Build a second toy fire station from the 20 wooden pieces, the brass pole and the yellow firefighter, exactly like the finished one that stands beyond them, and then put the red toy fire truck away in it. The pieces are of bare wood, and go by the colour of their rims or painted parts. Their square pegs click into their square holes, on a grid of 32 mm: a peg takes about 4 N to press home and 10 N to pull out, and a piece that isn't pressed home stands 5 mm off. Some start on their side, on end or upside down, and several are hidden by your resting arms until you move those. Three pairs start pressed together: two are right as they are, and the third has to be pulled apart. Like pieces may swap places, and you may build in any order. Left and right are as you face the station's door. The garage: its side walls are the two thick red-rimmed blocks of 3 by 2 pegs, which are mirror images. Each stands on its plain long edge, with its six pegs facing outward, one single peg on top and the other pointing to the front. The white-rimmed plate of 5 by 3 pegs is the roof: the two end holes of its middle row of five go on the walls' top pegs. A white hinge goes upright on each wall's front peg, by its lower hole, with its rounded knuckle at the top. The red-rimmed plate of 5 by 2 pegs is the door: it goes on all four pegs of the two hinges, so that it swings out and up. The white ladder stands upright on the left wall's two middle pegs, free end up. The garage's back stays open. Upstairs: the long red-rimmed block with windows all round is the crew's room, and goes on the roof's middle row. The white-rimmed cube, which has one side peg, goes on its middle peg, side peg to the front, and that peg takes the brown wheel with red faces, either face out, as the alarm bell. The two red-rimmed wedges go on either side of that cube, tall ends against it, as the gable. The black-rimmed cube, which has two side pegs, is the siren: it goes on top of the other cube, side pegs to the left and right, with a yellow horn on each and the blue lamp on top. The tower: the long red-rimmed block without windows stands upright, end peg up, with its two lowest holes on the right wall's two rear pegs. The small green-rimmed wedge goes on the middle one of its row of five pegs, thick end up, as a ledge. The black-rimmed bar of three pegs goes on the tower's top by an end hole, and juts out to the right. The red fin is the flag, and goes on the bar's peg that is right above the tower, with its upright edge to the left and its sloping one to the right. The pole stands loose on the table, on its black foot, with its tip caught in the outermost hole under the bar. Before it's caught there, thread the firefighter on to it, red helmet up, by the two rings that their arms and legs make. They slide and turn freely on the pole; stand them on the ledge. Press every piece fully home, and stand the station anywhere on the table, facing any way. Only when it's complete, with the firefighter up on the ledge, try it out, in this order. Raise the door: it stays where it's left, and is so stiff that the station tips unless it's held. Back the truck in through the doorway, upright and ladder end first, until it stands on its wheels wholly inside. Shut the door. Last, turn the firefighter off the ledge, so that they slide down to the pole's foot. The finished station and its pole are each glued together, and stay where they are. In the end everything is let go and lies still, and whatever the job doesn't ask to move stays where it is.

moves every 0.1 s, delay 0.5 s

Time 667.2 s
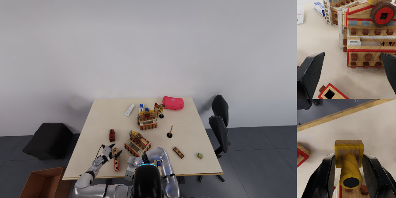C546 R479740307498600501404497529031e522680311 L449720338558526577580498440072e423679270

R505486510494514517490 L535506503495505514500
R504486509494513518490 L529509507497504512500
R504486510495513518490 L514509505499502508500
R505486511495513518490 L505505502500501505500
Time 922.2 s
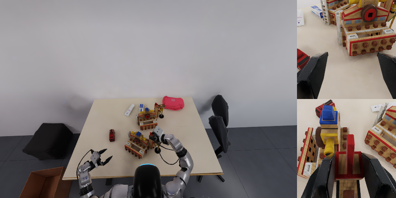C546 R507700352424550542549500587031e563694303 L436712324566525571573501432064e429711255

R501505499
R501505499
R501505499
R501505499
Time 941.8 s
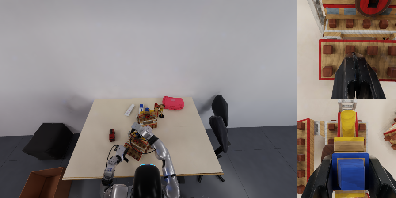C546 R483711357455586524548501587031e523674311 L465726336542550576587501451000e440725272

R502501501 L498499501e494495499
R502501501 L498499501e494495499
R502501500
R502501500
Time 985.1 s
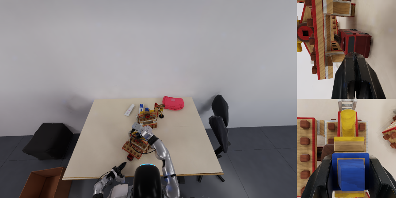C546 R483711357456586524549500587031e523674311 L463740316564523573492597477000e437717244

L496492500
L496489501496496493500
L496490503492494487500
L497492504489493482500
L498494503488493480500
L496497503488492480500
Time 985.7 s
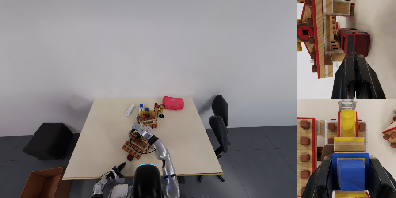C546 R483711357456586524549500587031e523674311 L463739316564523573492597477000e437716243

L496498502488492480500
L496500502488492481500
L496501502487492481500
L496502503487492480500
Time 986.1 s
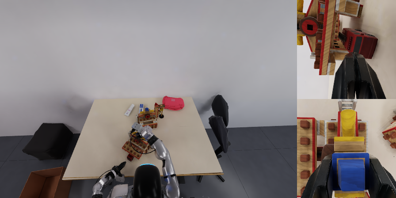C546 R483711357456586524549500587031e523674311 L463737316564521574503595470000e436715243

L496502503487492480500
L496503503487492481500
L496503503487492481500
L496504502488492481500
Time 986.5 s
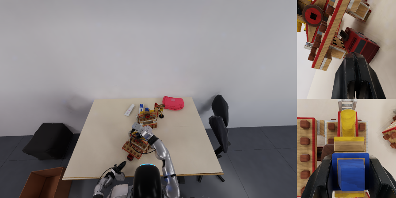C546 R483711357456586524549500587031e523674311 L463736317563516576530585458000e436715243

L497504502488492480500
L497505502488492480500
L496507502487492481500
L496507502487492481500
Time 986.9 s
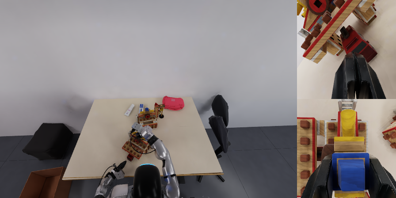C546 R483711357456586524549500587031e523674311 L463737318560513579549572450000e436715242

L497507502487493481500
L498507502488493480500
L498507502488493481500
L497507502488492481500
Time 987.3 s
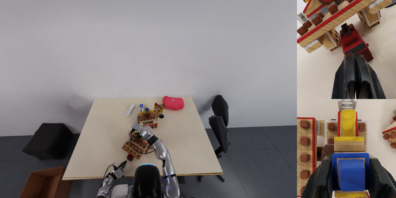C546 R483711357456586524549500587031e523674311 L463738319556511582569548446000e437715242

L497507502487493481500
L499506503492495487500
L500506504495497493500
L499504503
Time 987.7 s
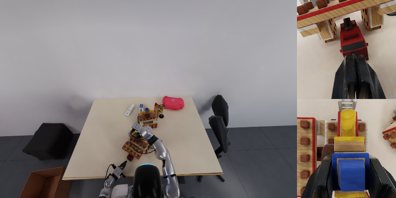C546 R483711357456586524549500587031e523674311 L463741319553510584581523446000e438716242

L497504501
L497503500
L497502500
L497501500
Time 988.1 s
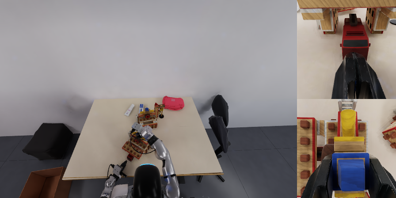C546 R483711357456586524549500587031e523674311 L462743320549511587587502451000e439717242

L496501500
L496501500
L497501500
L496501500
L496501500
L496501500
L496501500
L496501500
L497501500
L498500500
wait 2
L505500506
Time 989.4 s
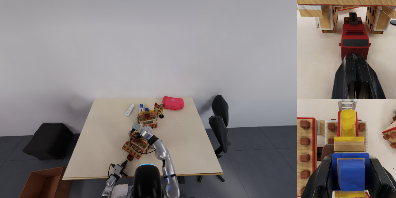C546 R483711357456586524549500587031e523674311 L463744321549511587587500451000e440718242

L511501513
L516502519
L518503521
L517503521
L517502521
L516503520
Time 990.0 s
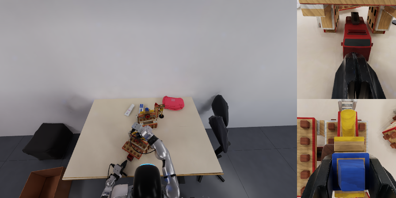C546 R483711357456586524549500587031e523674311 L463744322548511587588499452000e440719243

L515504520
L513504518
L512504517
L511503515
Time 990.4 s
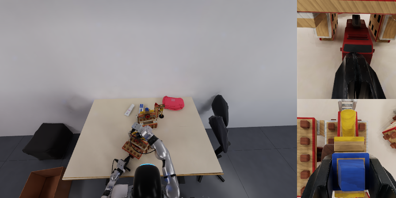C546 R483711357456586524549500587031e523674311 L468743330548510587588499452000e441723249

L510503514
L508502511
L507502509
L506501506
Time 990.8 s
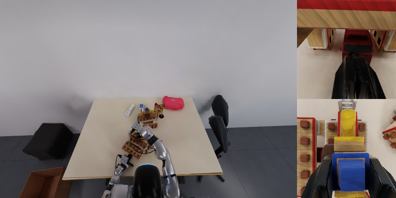C546 R483711357456586524549500587031e523674311 L473744337548510587588499452000e442726256

L505500505
L504500503
L503499502
L500499495
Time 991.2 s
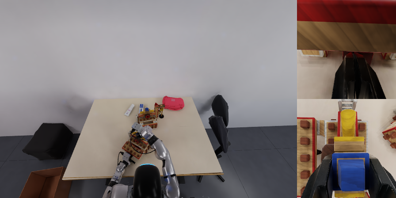C546 R483711357456586524549500587031e523674311 L475744342548511587588498452000e444728260

L496498489
L493495485
L492492486
L493493487
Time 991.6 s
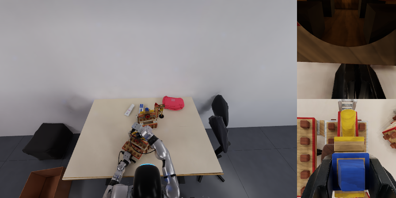C546 R483711357456586524549500587031e523674311 L476745343548512587588498452000e444728261

L496493491
L497493493
L498494494
L497495494
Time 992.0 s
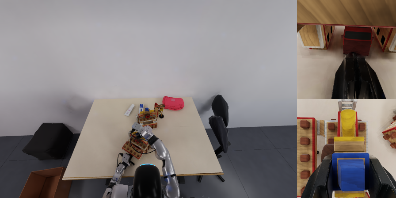C546 R483711357456586524549500587031e523674311 L474746340547514587588498453000e443727258

L497496494
L497496494
L497496494
L498495496
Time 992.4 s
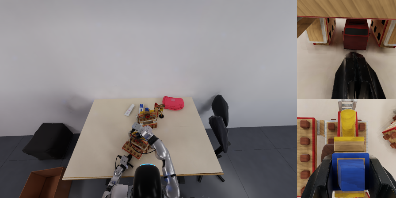C546 R483711357456586524549500587031e523674311 L472745335547513587588499452000e442725254

L500496499
L501496500
L501497500
L501497501
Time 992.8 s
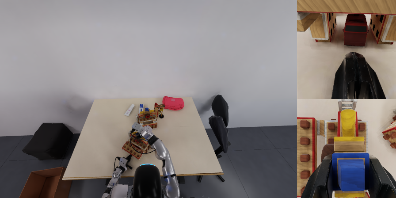C546 R483711357456586524549500587031e523674311 L470745332547513587588499452000e442724251

L501498501
L501498501
L501498501
L501498501
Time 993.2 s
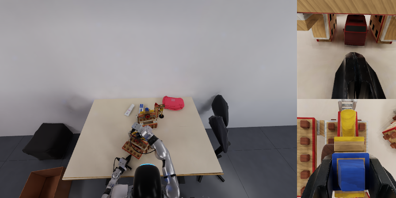C546 R483711357456586524549500587031e523674311 L470744332547512587588499452000e441724250

L501498501
L501498501
L501498500
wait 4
L506500508
L511501516
L510503513
L508506511
L508505511498500501500
L509504512
L507505509
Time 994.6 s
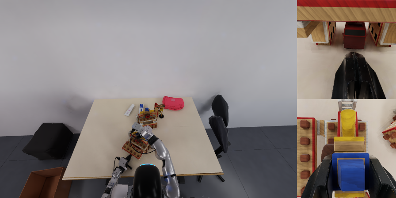C546 R483711357456586524549500587031e523674311 L470743332548511587587500452000e441724251

L506504508
L506503508
L505503505
L505503505
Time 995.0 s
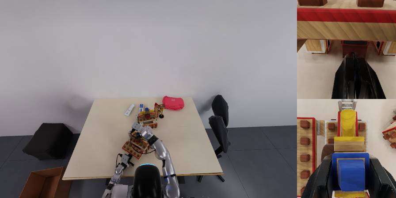C546 R483711357456586524549500587031e523674311 L474743338549510587587499451000e443726256

L505503505
L505502506
L504502505
L503502503
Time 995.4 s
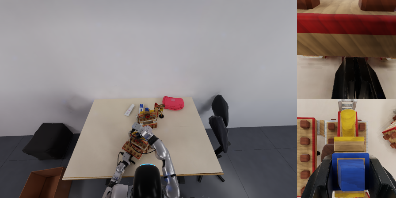C546 R483711357456586524549500587031e523674311 L476743341549511587587499451000e444727259

L503502502
L502502501
L502502501
L502501501
